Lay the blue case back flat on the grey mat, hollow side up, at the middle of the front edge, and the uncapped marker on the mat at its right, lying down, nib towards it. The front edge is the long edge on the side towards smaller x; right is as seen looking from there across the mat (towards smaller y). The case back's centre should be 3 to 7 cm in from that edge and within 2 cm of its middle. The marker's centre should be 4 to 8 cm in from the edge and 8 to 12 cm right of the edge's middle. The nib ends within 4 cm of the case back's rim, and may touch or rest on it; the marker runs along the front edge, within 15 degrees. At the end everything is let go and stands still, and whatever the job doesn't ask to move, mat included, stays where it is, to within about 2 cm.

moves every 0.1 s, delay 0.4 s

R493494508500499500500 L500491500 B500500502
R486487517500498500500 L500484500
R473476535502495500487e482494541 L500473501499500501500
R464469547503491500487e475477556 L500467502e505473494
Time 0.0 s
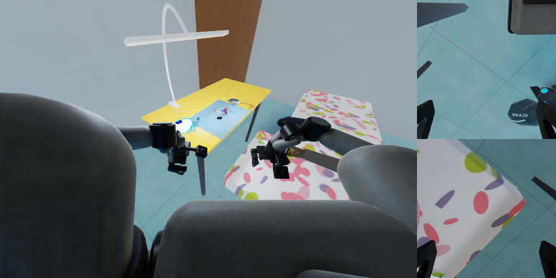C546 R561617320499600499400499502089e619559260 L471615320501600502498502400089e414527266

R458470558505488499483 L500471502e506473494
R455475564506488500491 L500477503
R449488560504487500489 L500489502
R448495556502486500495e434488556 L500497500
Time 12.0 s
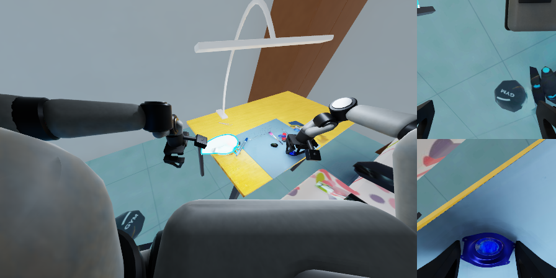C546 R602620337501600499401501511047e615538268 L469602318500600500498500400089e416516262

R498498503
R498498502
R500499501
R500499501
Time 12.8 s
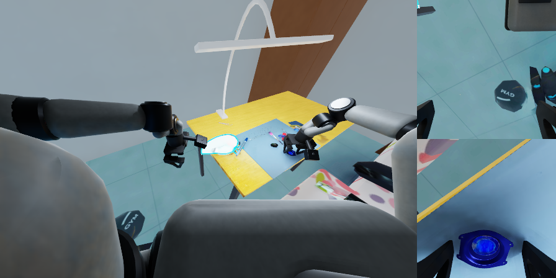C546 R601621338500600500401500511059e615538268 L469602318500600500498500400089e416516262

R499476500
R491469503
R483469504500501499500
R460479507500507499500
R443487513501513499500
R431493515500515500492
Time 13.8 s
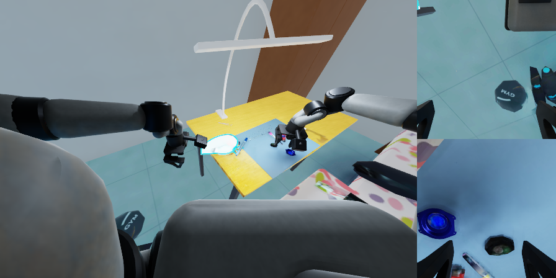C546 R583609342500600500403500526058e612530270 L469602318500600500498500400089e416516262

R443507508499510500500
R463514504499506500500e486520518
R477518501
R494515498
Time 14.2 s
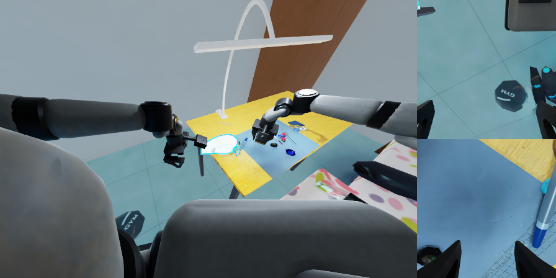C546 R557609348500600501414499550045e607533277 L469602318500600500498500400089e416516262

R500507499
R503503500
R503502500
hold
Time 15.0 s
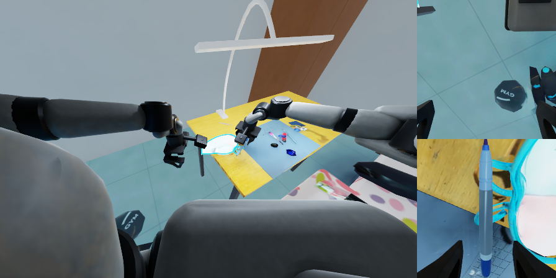C546 R543614350499600501417499556043e602540284 L469602318500600500498500400089e416516262

hold
R503506505500500500495
R506511510500499500495
R505514508500498500492
R500514504500498501495
R496510501
R497507500
R497503500500499501473
R498501500500499501473
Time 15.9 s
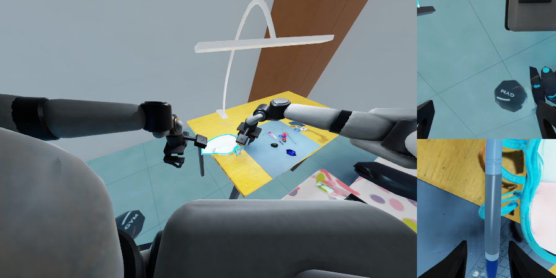C546 R546618353501600500417501556034e601542285 L469602318500600500498500400089e416516262

R498499500500499501486
R498499500
R498500499500499501495
R498500500500499501495
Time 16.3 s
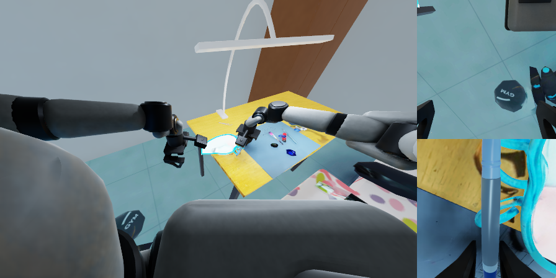C546 R546621353501600500417501556015e601544286 L469602318500600500498500400089e416516262

R498490500
R498481500
R499474500
R501469502
R501479502
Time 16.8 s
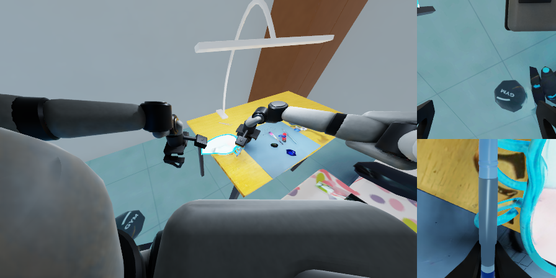C546 R546621353501600500417501556011e601544286 L469602318500600500498500400089e416516262

R501491500
R500498498
R500499497
R500499498
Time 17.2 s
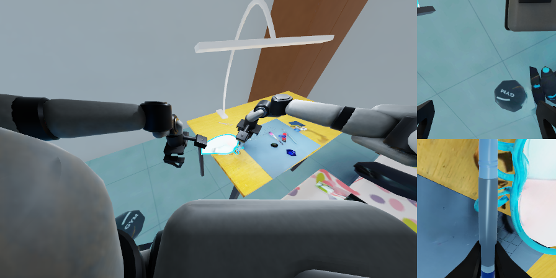C546 R545612353500600500417500556011e601540285 L469602318500600500498500400089e416516262

R500499498
hold
hold
hold
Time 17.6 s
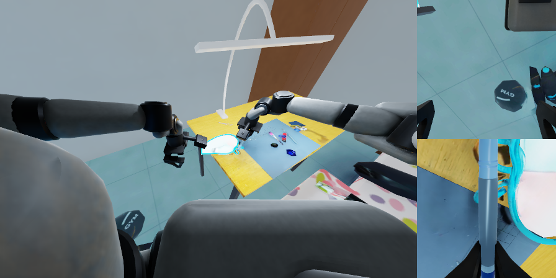C546 R545611354500600501417500556011e602539285 L469602318500600500498500400089e416516262

hold
R512498500500501500490
R524497500500503500490
R546494503501507500490
R558491505501510501490
R569493505501513500490
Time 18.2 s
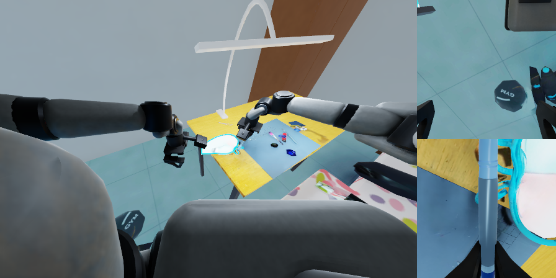C546 R546611353500600500417500556011e602539284 L469602318500600500498500400089e416516262

R573496504501515500490
R573500503500516500490
R572501503500517500490
R571503503501516500490
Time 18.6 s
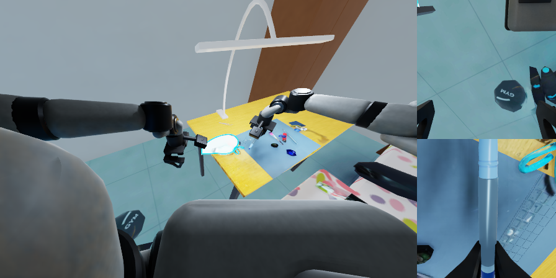C546 R563608353500600500422500563011e607535278 L469602318500600500498500400089e416516262

R570504503501514500490
R571504503500512500490
R569505503500510501490
R558513502500506501490
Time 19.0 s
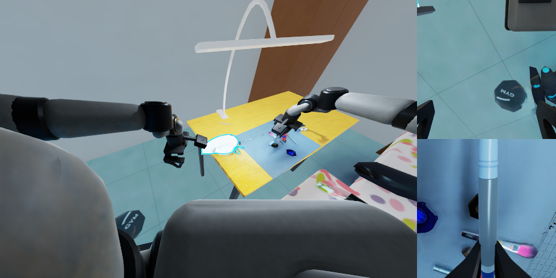C546 R591607354500600500437500578011e611531272 L469602318500600500498500400089e416516262

R545522501
R522529500
R506531501
R497522502
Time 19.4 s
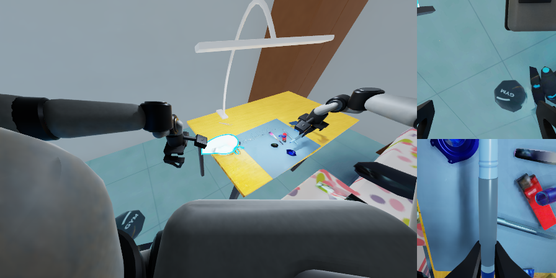C546 R620608355500600501450499587011e612533271 L469602318500600500498500400089e416516262

R498514502e500512501
R500506501501500500526e501507499
R501503500500500499526
R500502500500500500522
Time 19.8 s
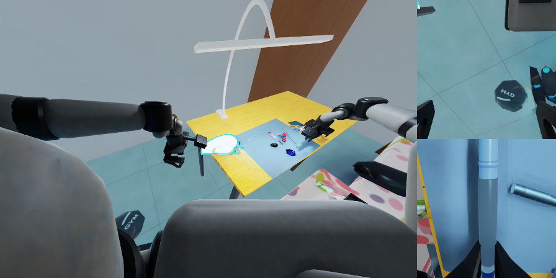C546 R629617355500600500450500587011e611540276 L469602318500600500498500400089e416516262

hold
hold
hold
hold
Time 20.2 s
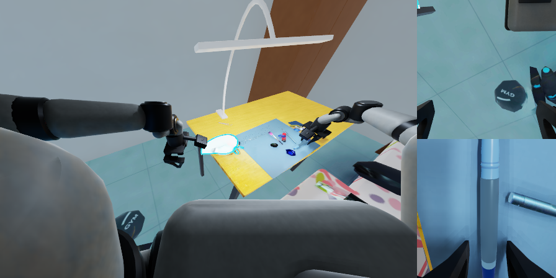C546 R629620355500600500450500587034e610543276 L469602318500600500498500400089e416516262

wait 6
R500490500
R500480500
R497467495
R494455493
R488458485501500498519
R485467477500501498519
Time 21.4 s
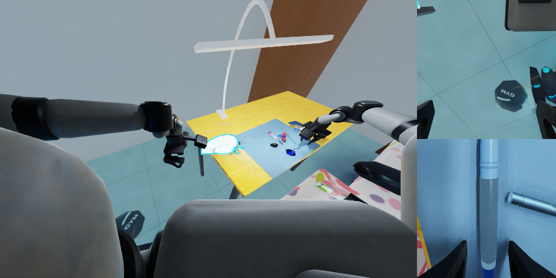C546 R629619355499600500451499587036e611542275 L469602318500600500498500400089e416516262

R485478477500500499527
R489484483500500499517
R495491491500501500509
R497495497
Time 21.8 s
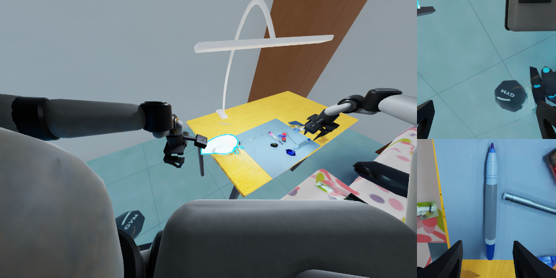C546 R624605351499600500450499587048e614532269 L469602318500600500498500400089e416516262

R499497500
R499498500
R498498500
R498498500
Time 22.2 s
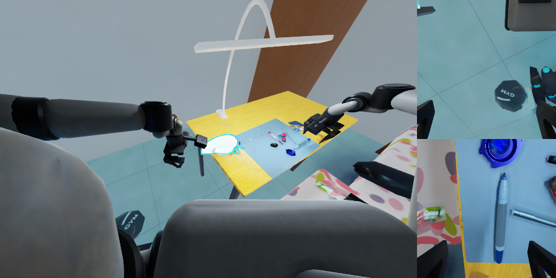C546 R620601345500600499450500587069e615525262 L469602318500600500498500400089e416516262

R499498500
hold
hold
hold
hold
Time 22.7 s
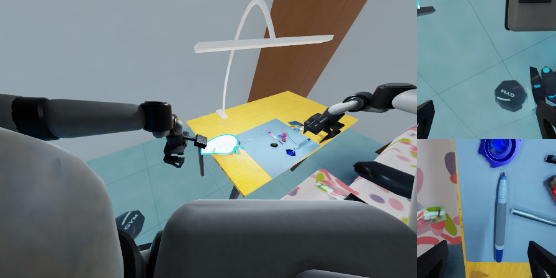C546 R620600345500600500450500587069e615524261 L469602318500600500498500400089e416515262

hold
hold
hold
hold
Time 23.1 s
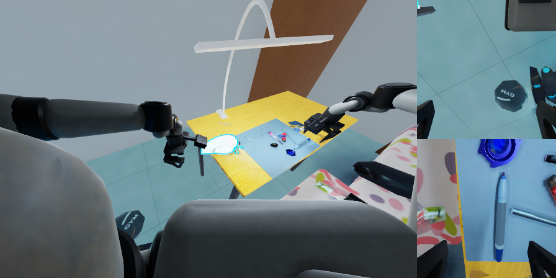C546 R620600345500600500451500587069e615524261 L469602318500600500498500400089e416515262

hold
hold
hold
hold
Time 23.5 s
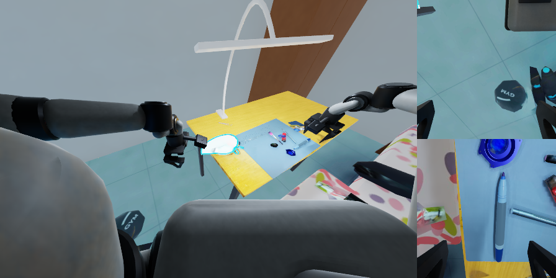C546 R620600345500600500451500587069e615524261 L469602318500600500498500400089e416515262

hold
hold
hold
hold
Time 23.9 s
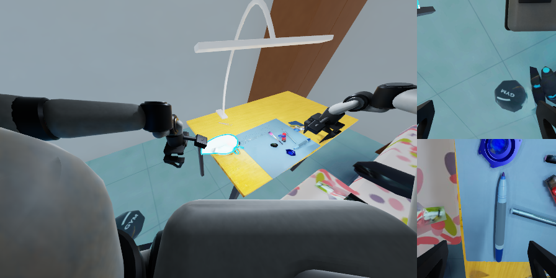C546 R620600345500600500451500587069e615524261 L469602318500600500498500400089e416515262

done
